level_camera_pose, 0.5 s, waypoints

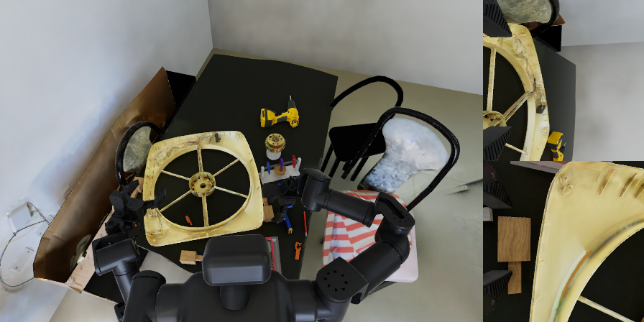R 113 1140 519, -33 94 -5, -15 0 99, 81. L -375 965 571, 25 27 93, 97 -2 -25, 108. Camera 1185, -1 82 57, 100 2 0
R528785380467594495485500599081 L406741393525527593597498475108

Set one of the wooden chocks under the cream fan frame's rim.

R528786380467594495484500599078
